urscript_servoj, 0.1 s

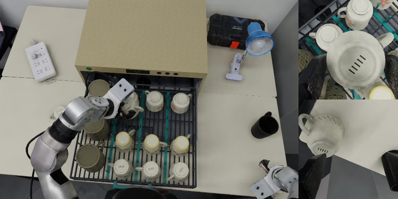R joints -95 -110 109 20 -28 -49 33, 206 -419 100, 20 -19 -96, 78 63 4, 77. L joints -110 54 -61 22 -96 81 -5, 366 75 225, 40 -41 -82, -67 -74 5, 65. Camera 78 -20 958, 40 3 -92, 7 -100 0
servoj([-1.6544, -1.9193, 1.8978, 0.3448, -0.4969, -0.8595, 0.5830]) # right
rq_move(16) # right
servoj([-1.9176, 0.9470, -1.0730, 0.3840, -1.6671, 1.4115, -0.0804]) # left
rq_move(54) # left

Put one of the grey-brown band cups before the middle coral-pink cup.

servoj([-1.6122, -1.9254, 1.9384, 0.4412, -0.5298, -0.8966, 0.5058]) # right
rq_move(13) # right
servoj([-1.9637, 0.7679, -1.1171, 0.4956, -1.7536, 1.4138, 0.0397]) # left
rq_move(109) # left
